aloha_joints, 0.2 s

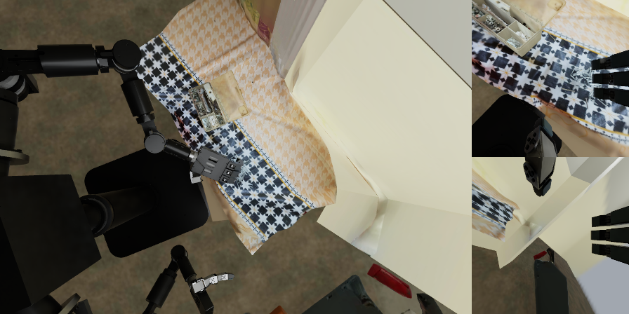R joints 95 -73 -123 -49 86 -126 -10, 344 -468 196, 92 0 -39, -1 100 -3, 114, tips -112 -40 144, -161 -174 131, -136 -196 131, -109 -214 123. L joints -153 -76 18 80 11 -46 99, 422 8 73, -14 33 -93, 97 -12 -19, 114, tips -112 42 144, -160 172 125, -134 193 125, -107 212 122. Camera 519 -35 1200, 2 4 -100, 93 -37 0
[-2.677, -1.327, 0.314, 1.394, 0.190, -0.807, 1.724, 1.00, -0.112, 0.042, 0.144, -0.160, 0.172, 0.125, -0.134, 0.193, 0.125, -0.107, 0.212, 0.122, 1.661, -1.267, -2.153, -0.852, 1.505, -2.200, -0.182, 1.00, -0.112, -0.040, 0.144, -0.161, -0.174, 0.131, -0.136, -0.196, 0.131, -0.109, -0.214, 0.123]

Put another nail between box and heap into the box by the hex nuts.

[-2.741, -1.266, 0.356, 1.387, 0.135, -0.621, 1.739, 1.00, -0.112, 0.042, 0.144, -0.159, 0.172, 0.125, -0.134, 0.193, 0.125, -0.107, 0.212, 0.121, 1.661, -1.267, -2.153, -0.852, 1.505, -2.200, -0.182, 1.00, -0.112, -0.040, 0.144, -0.161, -0.173, 0.131, -0.136, -0.195, 0.131, -0.109, -0.214, 0.123]
